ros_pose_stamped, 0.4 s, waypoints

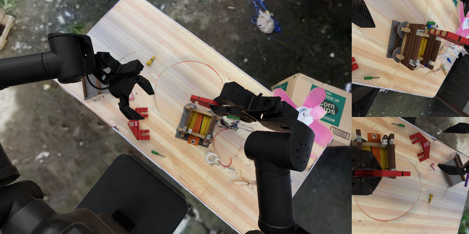R 560 -13 276, -9 49 -87, 96 26 5, 12. L 416 175 203, 2 -68 -73, -88 -36 30, 108. Camera 342 -12 985, 14 11 -98, 62 -78 0
right_pose: {position: {x: 0.5600, y: -0.0134, z: 0.2761}, orientation: {x: -0.582, y: -0.772, z: -0.173, w: 0.187}}
right_gripper: {position: 0.0122}
left_pose: {position: {x: 0.4158, y: 0.1748, z: 0.2031}, orientation: {x: 0.800, y: -0.477, z: 0.197, w: 0.306}}
left_gripper: {position: 0.1075}

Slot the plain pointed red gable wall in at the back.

right_pose: {position: {x: 0.5581, y: -0.0039, z: 0.2584}, orientation: {x: -0.561, y: -0.786, z: -0.151, w: 0.210}}
right_gripper: {position: 0.0000}
left_pose: {position: {x: 0.4158, y: 0.1749, z: 0.2031}, orientation: {x: 0.800, y: -0.477, z: 0.198, w: 0.306}}
